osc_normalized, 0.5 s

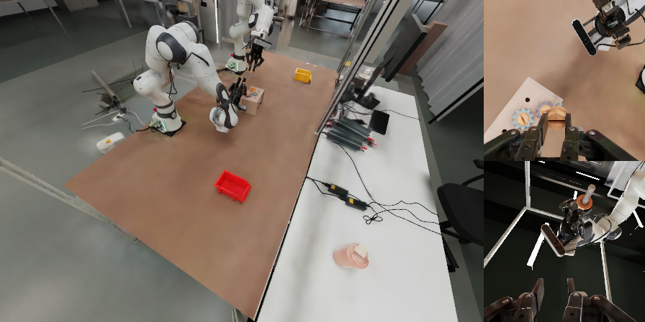R 397 -209 337, -3 77 63, -95 17 -25, 34. L 377 -20 321, 1 -49 -87, -75 -58 32, 26. Camera 853 -1147 882, -23 55 -80, 88 46 6

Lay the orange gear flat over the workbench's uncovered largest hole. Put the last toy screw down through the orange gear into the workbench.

[-0.002, 0.005, -0.002, 0.000, 0.000, 0.000, 0.20, -0.046, 0.216, -0.289, 0.389, 0.010, -0.002, 0.99]
